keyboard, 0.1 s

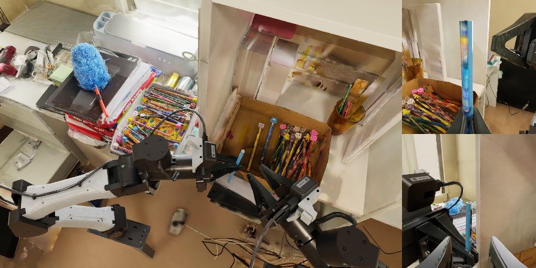R 126 487 196, -59 -13 80, 80 2 60, 31. L 88 535 239, 100 -2 3, 3 0 -100, 5. Camera 962, 2 86 51, 100 -2 0

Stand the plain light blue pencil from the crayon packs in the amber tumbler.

L> x5
